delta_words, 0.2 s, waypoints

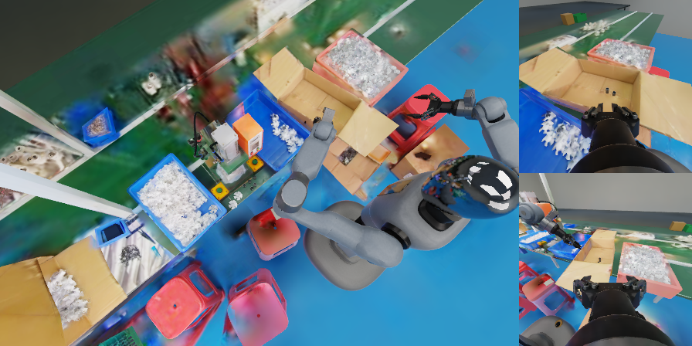R 720 1116 670, -73 57 38, 47 1 88, 103. L 325 1213 651, 21 76 61, 95 1 -32, 27. Camera 1373, 0 96 29, 100 0 0

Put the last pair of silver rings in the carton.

L left 44 down 8 near 49 tipnear 1 ccw 3 open 1
